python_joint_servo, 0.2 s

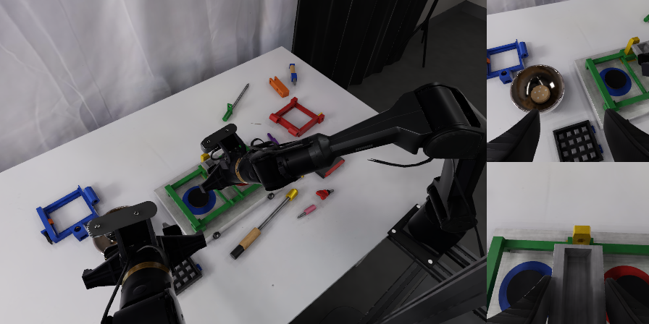R joints 45 113 -75 -54 37 89, 377 11 108, 69 7 -72, 5 -100 -4, 46. L joints -18 49 -35 -2 30 2, 261 224 228, 74 -19 -64, -27 -96 -2, 55. Camera 0 227 697, 49 -37 -79, -60 -80 0
right.servo_j([0.790, 1.972, -1.317, -0.943, 0.652, 1.559])
right.gripper.move(0.046)
left.servo_j([-0.312, 0.855, -0.615, -0.032, 0.516, 0.037])
left.gripper.move(0.055)

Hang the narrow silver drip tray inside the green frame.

right.servo_j([0.796, 2.020, -1.327, -0.977, 0.668, 1.593])
right.gripper.move(0.032)
left.gripper.move(0.053)
